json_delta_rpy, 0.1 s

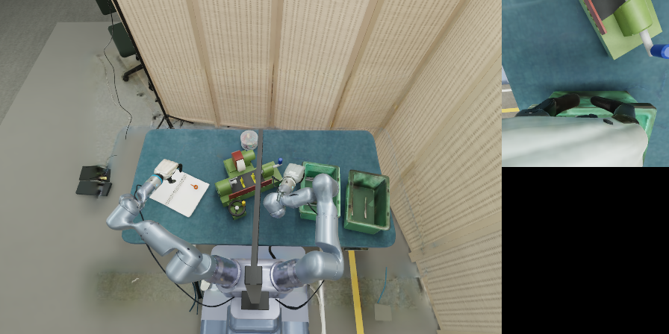R 436 -156 218, 0 0 -100, 99 -12 0, 14, tips 0 106 102, -20 122 130, -26 79 87, -42 75 79, -59 69 78. L 463 401 178, 7 -23 -97, 88 -45 17, 44, tips 4 87 123, 21 126 146, 30 69 105, 44 68 91, 58 62 77. Camera -152 -7 1407, 48 3 -88, 3 -100 -2

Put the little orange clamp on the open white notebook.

{"done": true}
